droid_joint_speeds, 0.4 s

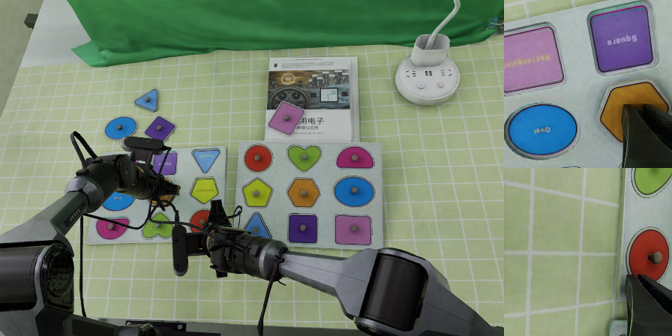R joints 71 128 -93 -22 36 -13, 219 186 20, 33 33 -88, 92 9 38, 4. L joints 4 93 -46 0 32 14, 313 319 29, 24 -1 -97, -15 -99 -3, 12. Camera 1 -5 837, 41 13 -90, 6 -99 -12

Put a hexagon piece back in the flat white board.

[0.00, 0.00, 0.00, 0.00, 0.00, 0.00, 0.96, -0.01, -0.01, 0.00, 0.03, -0.01, -0.04, 0.92]
